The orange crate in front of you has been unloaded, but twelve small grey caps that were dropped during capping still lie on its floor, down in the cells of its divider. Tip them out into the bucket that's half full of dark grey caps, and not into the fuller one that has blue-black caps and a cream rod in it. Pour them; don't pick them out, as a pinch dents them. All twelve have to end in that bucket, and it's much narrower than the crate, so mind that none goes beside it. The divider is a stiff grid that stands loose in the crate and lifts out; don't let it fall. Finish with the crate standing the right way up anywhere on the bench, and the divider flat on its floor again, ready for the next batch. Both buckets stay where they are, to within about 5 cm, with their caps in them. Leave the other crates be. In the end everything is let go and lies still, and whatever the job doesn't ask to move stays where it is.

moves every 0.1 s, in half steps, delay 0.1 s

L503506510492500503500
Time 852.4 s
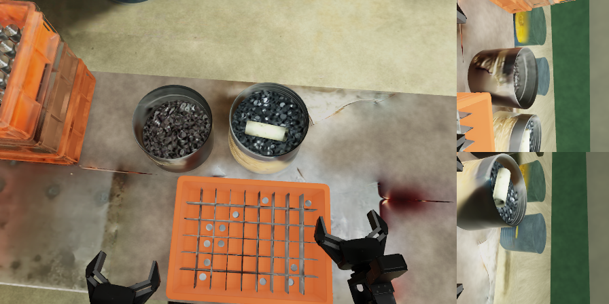C574 R563676272488527595599502512107e570659133 L449678250516527595599501483107e432634117

L505510520486502503500
L515508539476504506500e435546546
L519516551466506508500e423580579
L536510562465510510500
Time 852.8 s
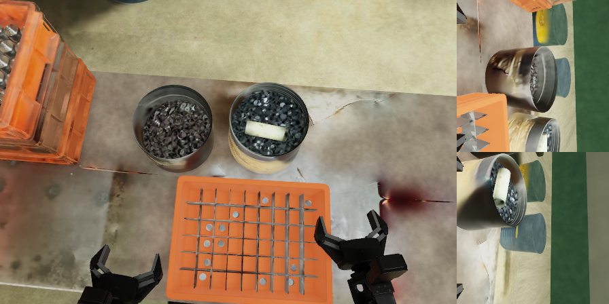C574 R563676272488527595599502512107e570659133 L450684254515545588599500483107e427641124

L535510568463506511500
L545510571460506509460e549666717
L553510575456504509460e525634753
L567512574454504509460e489586791
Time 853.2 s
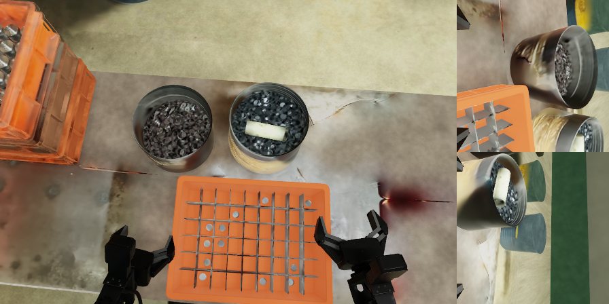C574 R563676272488527595599502512107e570659133 L457691261515568572598499480088e425663148

L569526566443508516480e446536796
L592528558433510518492e369466827
L606534551421508523500e348402865
L606556523412498530500e373358875
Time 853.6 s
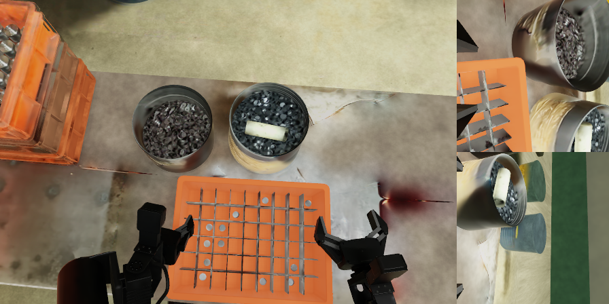C574 R563676272488527595599502512107e570659133 L474694269522577560597490477058e421670177

L582588497403488545500e429336855
L557608476410478556500e492342801
L550610471422472559500e548364745
L554598472437472554500e589396689
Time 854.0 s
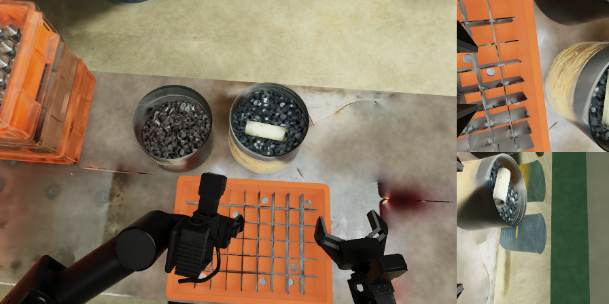C574 R563676272488527595599502512107e570659133 L500697267527591532595480475058e412660215

L571576479457476543500e617432633
L566536496484490523500e595464572
L556512494492498507500
L526504498
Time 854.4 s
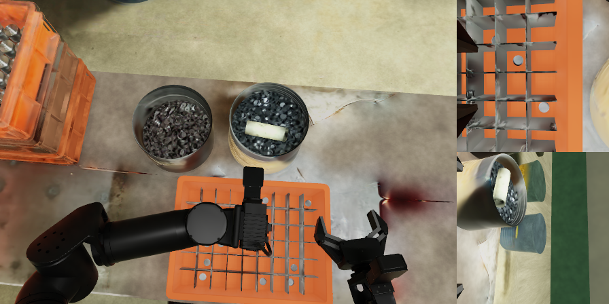C574 R563676272488527595599502512107e570659133 L514711261500600501600500494058e430647241

L510500499
hold
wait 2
L498520496
L499540488500498500500
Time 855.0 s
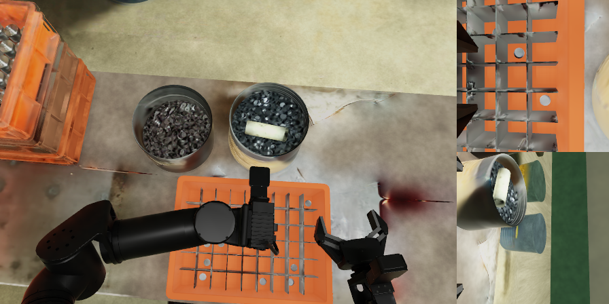C574 R563676272488527595599502512107e570659133 L516712261500600500600500494058e433648242

L499564486
L499578488e512498503
L497564492e513490511
L494542502
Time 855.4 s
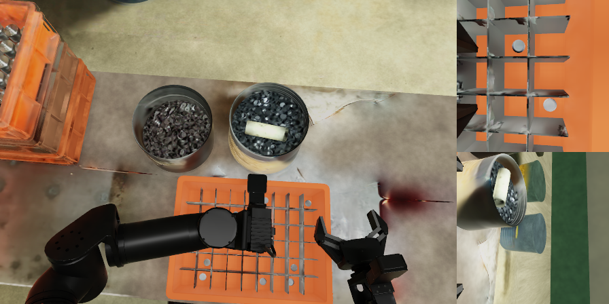C574 R563676272488527595599502512107e570659133 L517723259501600500600499495058e434649241

L500520504500500500473
L500510500500500500473
L502502498500500500482
L500502498500500500489e503490510
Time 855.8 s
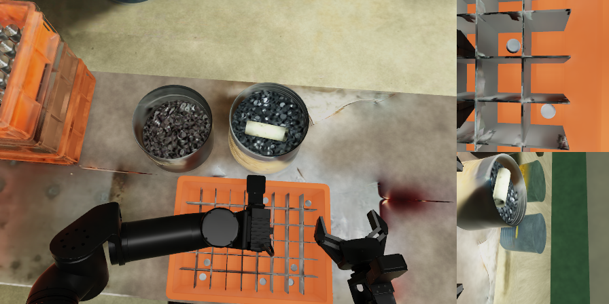C574 R563676272488527595599502512107e570659133 L516728260500600500600500495043e436648241

L500502498500500500489e501490510
L500502498500500500489
L500480498
L500458498
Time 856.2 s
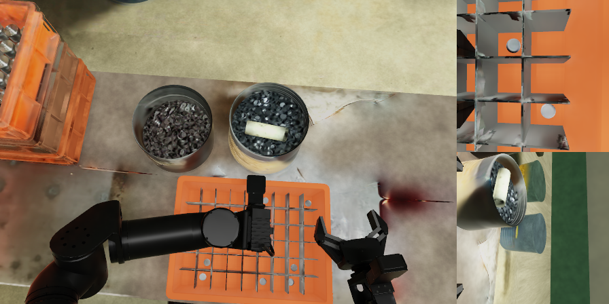C574 R563676272488527595599502512107e570659133 L516728259500600500600500495043e435647243

L502422502
L502398506e482450531
L505388508e482438537
L501386512
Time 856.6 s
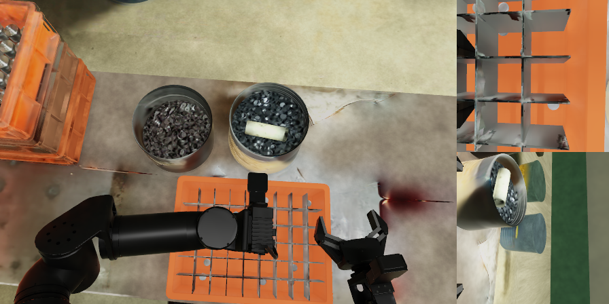C574 R563676272488527595599502512107e570659133 L516713258500600498600500496043e433642245

L501408510
L503430508
L500464504e497464518
L502486502e499470514
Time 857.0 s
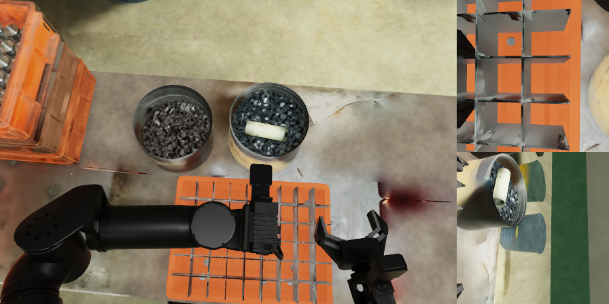C574 R563676272488527595599502512107e570659133 L516697259500600499600500495043e431635249

L498496504
hold
hold
hold
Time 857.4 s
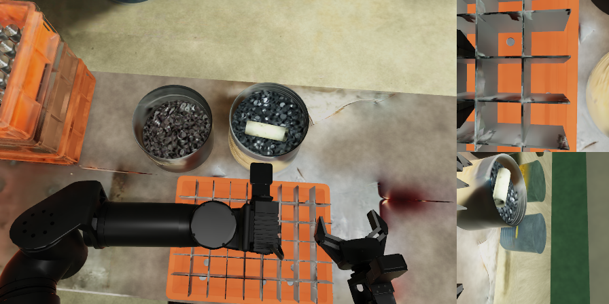C574 R563676272488527595599502512107e570659133 L516697259500600500600500495043e431632251

hold
hold
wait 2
L480500501
L460500503
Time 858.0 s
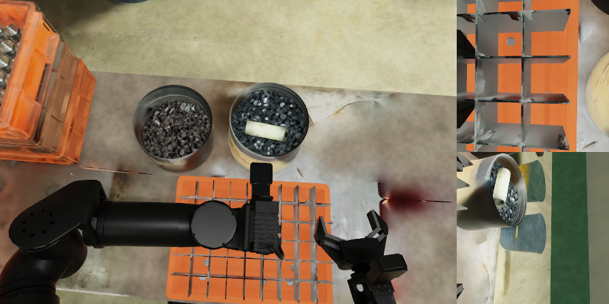C574 R563676272488527595599502512107e570659133 L515696259500600500600500495043e429631251

L420500507
L394500509e407452482
L373500512e392440473
L363496517
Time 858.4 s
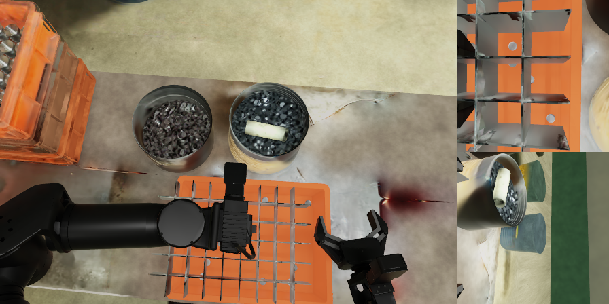C574 R563676272488527595599502512107e570659133 L503697259501600499600499495043e418628248

L361498515
L361500513
L361500513500500502490
L361500513
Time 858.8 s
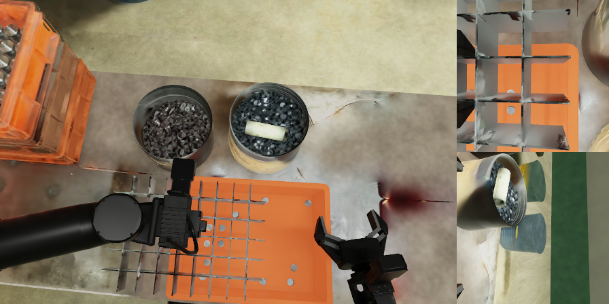C574 R563676272488527595599502512107e570659133 L476696261501600500600499494043e397619238

L361500515
L359500515
L361500515
L361500513
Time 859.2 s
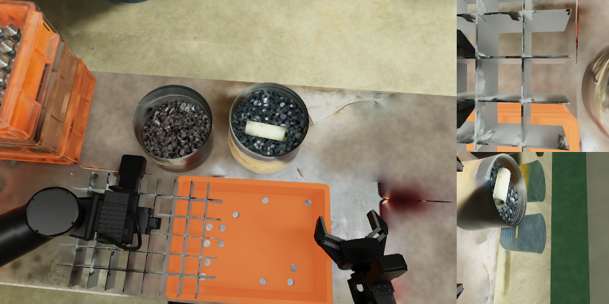C574 R563676272488527595599502512107e570659133 L447696263501600499600499492043e383612222

L361500513
L361498515
L381514514
L400532511
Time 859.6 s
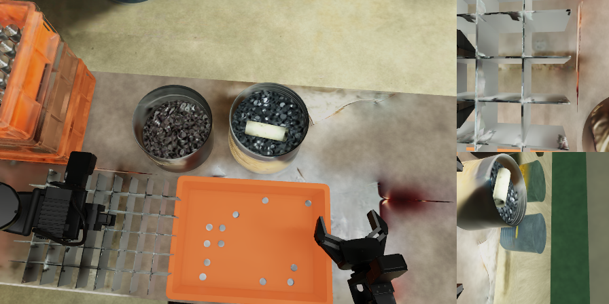C574 R563676272488527595599502512107e570659133 L420697265501600500600499493043e377608211

L436562502
L458584499
L484600493e511542515
L493604492e515548519
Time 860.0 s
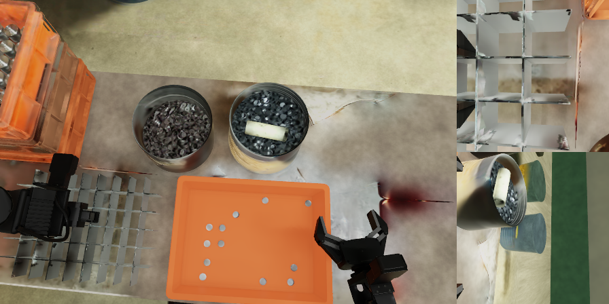C574 R563676272488527595599502512107e570659133 L408710268500600501600500494043e377611211

L501596488
L499586486
L497556492
L497534492
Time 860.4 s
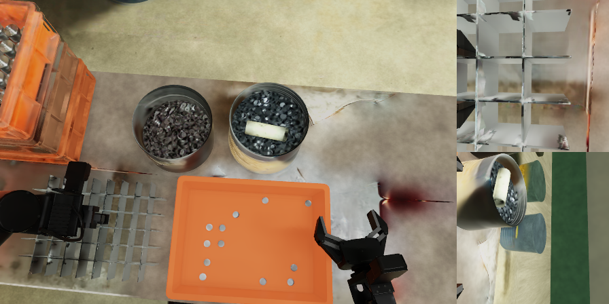C574 R563676272488527595599502512107e570659133 L409727267500600500600500494043e380618214

L496516496
L496508496
L496504498
L494502498
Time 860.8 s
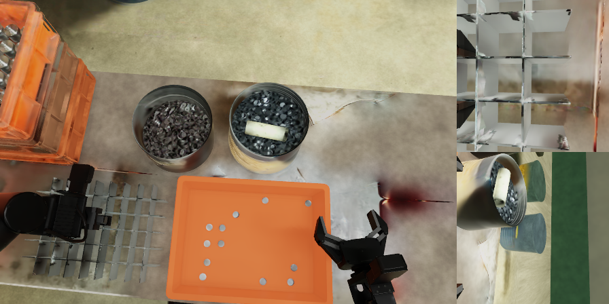C574 R563676272488527595599502512107e570659133 L409730267500600500600500494043e381620215

L494502498
L496502498
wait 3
R500506496492500501500 L498500498500500500516
R501512492486502499500 L498500498500500500516
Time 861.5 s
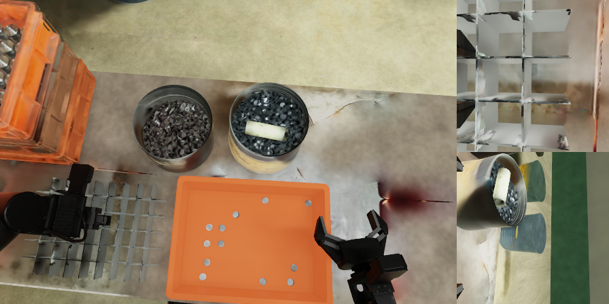C574 R563677272488529595599503512107e571659134 L408730267500600500600500494044e381620215

R503512488476504498500e541506517 L500500500500500500513
R501520484466504498500e548516535
R499518482462500495460 L502478500
R503518482458502497460 L502454500
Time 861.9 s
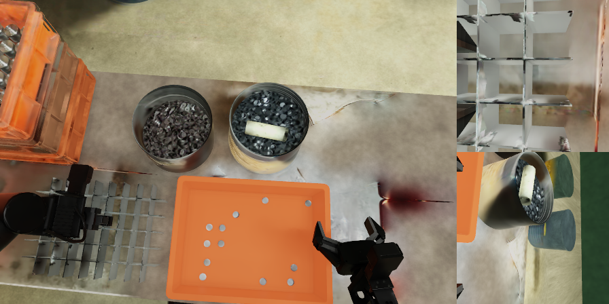C574 R563682268490546588600504509107e576660136 L408730266500600500600500494058e381620215

R505512486460506497460 L509412509
R505510492462506497468e516548617 L517382513
R501512492462506499481e595518630 L547388521
R516532475446506496490e658484618 L572408525
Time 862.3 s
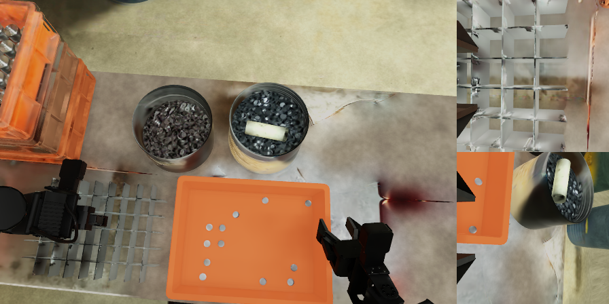C574 R561688264493571570600505505054e574670156 L411713266500600498600500495058e378614212

R524534462433508494500e699454623 L610444525504502500490
R535542450417510493500e743406634 L632470531504502500490
R548552435403514492500e757364651 L648490524500504498493e544546565
R565566424393516485500e741336662 L648500522e555554569
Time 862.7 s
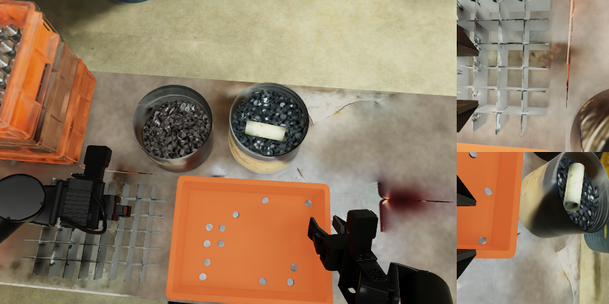C574 R555691264489579560599509507049e593666168 L432702271499600500600501496049e382615219

R579576419390518479500e697332659 L650506518
R585572428402516472500e638348643 L641504517
R573550455434512474500e573394599 L605500515
R539520489471506486500 L575502509
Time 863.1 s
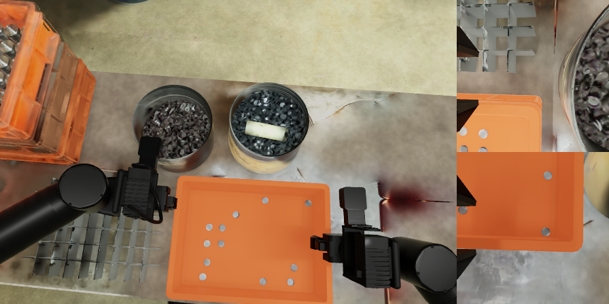C574 R561701252496600509600504496049e621646190 L459703275500600500600500495048e393624232

R506506500490502497500 L534502506
R504502504 L514500501
hold
hold
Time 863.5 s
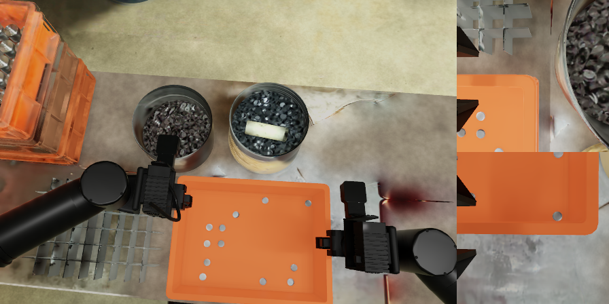C574 R564703251500600500600500495049e623641196 L466703276500600500600500494048e398626236

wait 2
R500514500 L500514500
R500528500 L502528502
R496548496e500496506 L502548498
R496560494e501496508 L502560498
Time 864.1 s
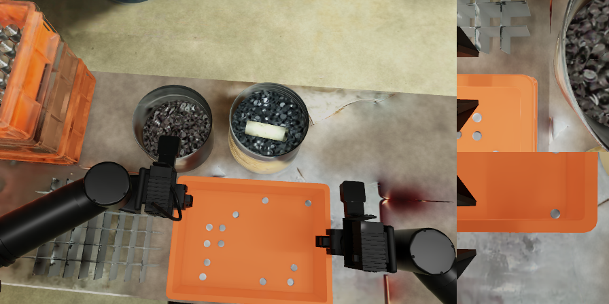C574 R564705252500600501600500494049e623642196 L466706277500600500600500494048e399627236

R504550498500498500487 L500554496498500500488
R500538498500500500487 L502540496498500500488
R498522498498500500460 L502522498500500500460
R496510494498500502462e505488510 L502510496500500500461
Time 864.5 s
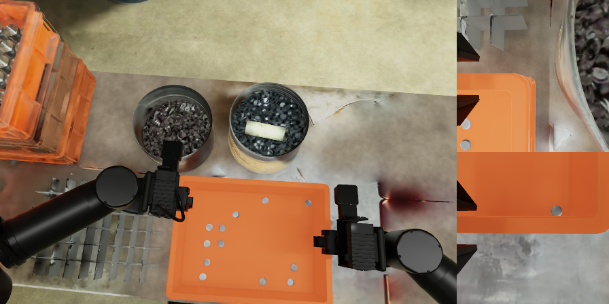C574 R564716252500600501600500494032e622642197 L467716277500600500600500494032e401630236

R498502498500500502474e509482511 L502502498500500498474
R498500500500498500489 L502502498500500498490e498490504
R496500500500498500490 L502502500500500500490e500490506
R496500498500500500489 L502500500500500500490
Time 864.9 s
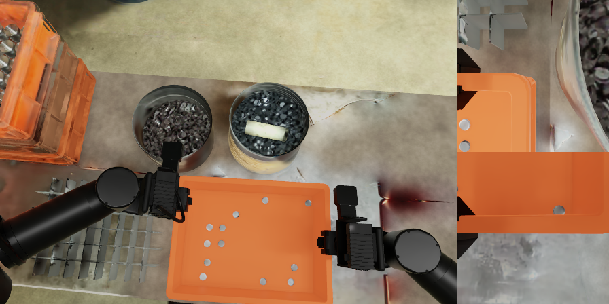C574 R565717251500600500600500494011e623640198 L467717277500600500600500495011e401630236

R496500498 L502502498
R496500498
R496500498
R496500498
R496500498
R496500498
R496500498
R496500498
R496500498
R496500498
R496500498
R498478498 L500480498
R500458498 L500460500
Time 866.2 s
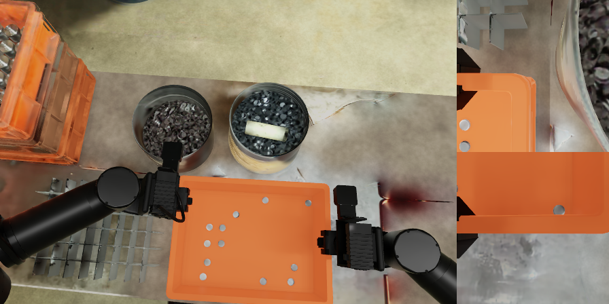C574 R564716251500600500600500494011e623639198 L466716276500600499600500495011e401629236

R507424510508496497490 L504428498510496495490
R511402521516492495490 L506406496516492493490
R516382527526484492490e536422504 L507390478525486490490
R520372535533478490490e538410501 L510386465533480490490
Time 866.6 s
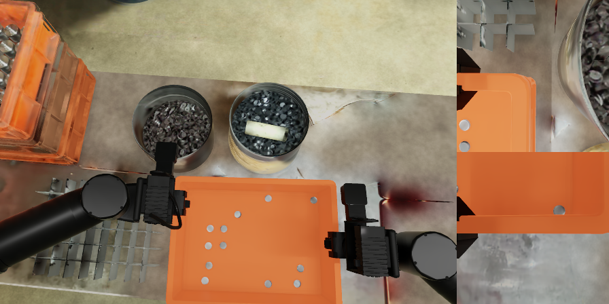C574 R566701252503600506600497498011e627632198 L467703274502600506600498499011e395625232

R518366533537476489490 L509386455537478487490
R514370531537478489490 L507390457537480487490
R505374544538480491490 L503396478537482489490
R502376556540480491490 L500400496540482491490
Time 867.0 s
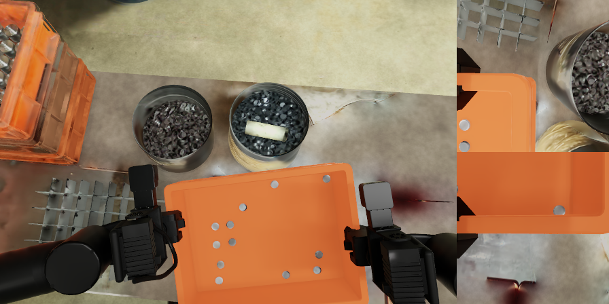C574 R569676259507595531599489512011e633618197 L469681266507595531599489512011e384620221

R495382575540482491490 L497408520540482491490
R490386587540482491490 L494416534538484491490
R486390595538482493490e487496549 L491422547538484491490
R484390597538484493490e485488551 L491426551538484491490
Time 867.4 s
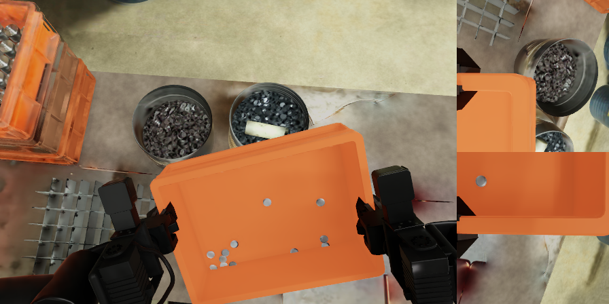C574 R568654274507583556595478521011e632615202 L468664270506583556596479520011e381618217

R482388595540484493490 L492430555538484491490
R482388593540486493490 L492432559538484491490
R480386592540488493490 L492436565537486489490
R476384592540488491490 L489438573537488489490
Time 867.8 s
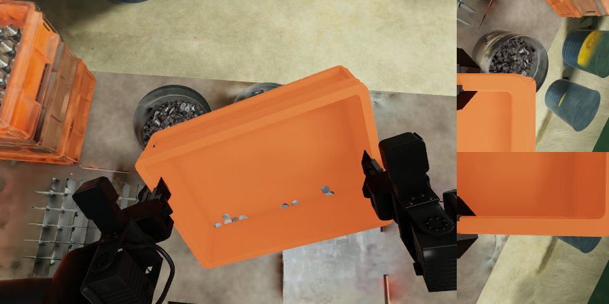C574 R565633292503565576591467524012e628613213 L466651281503565576592468524011e382619217

R468386588536492492490e464470569 L482442585533492488490
R462388587531496490490e459460571 L476444594531494488490
R450390588529496488490 L465446603529496488490
R442394586525498488490 L455448607527498486490
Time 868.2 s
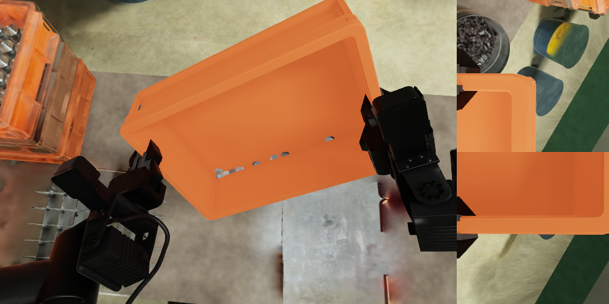C574 R558613310503546589587455520011e620609227 L462642299503547588587456520011e382619218

R431404585523500488490 L447454610523498486490
R427406585521500489490e424434567 L441454612523500486490
R421418579523502488490e424434557 L436460617525500488490
R419422574525504488490 L434464619527500488490e509516507
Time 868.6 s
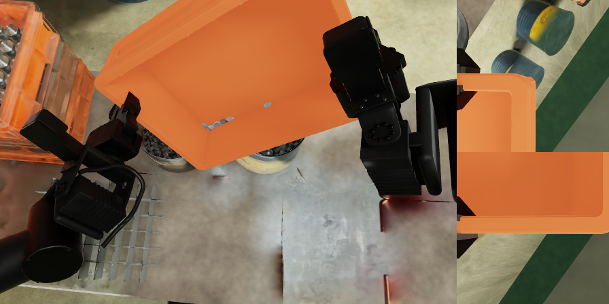C574 R545596328506532595582445513011e604602242 L452636321507533594582445513011e381618217

R414458570523504490490 L427490615523502490490e513528511
R414486566520504493490 L427514611521502491490
R418514556518504493490 L428536597520502493490
R421522545518504493490 L430540587520502493490
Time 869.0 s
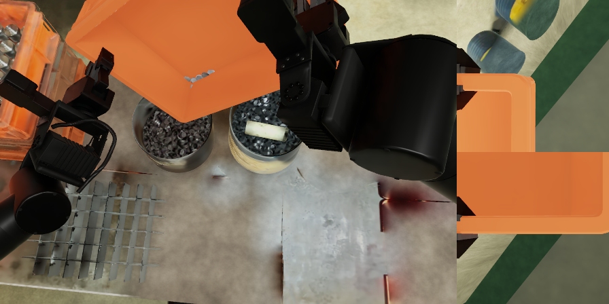C574 R527590342510516598578438502011e589598251 L437637344511517598578438502011e384622219

R439520514518502495490 L447530552518502495490
R459516489518502497490 L465522522518500497490
R483504487512502499490 L484506507512500497490
R496498496 L494496502
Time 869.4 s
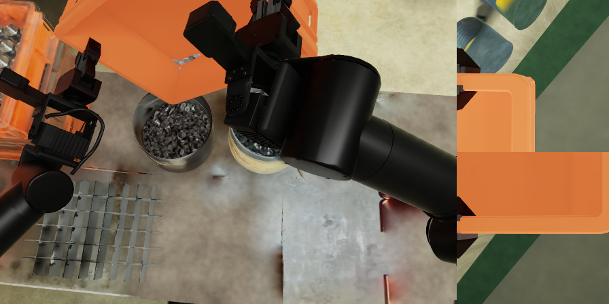C574 R516595344512505599576435494011e580602254 L428644353513505599576435494011e387627222

R500490500 L500486502
R500488498 L500486502
R502488500 L500486502
R502488500 L500486502
R500490500 L498486502
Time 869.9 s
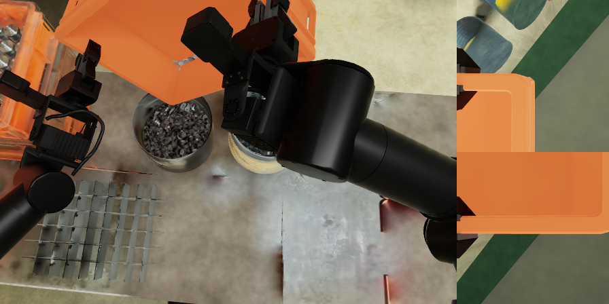C574 R516596344512504599576435493011e580603254 L428645353513505599576435493011e387628222

R502490500 L500488502
R502494500 L500490502
R502496500 L500494500
hold
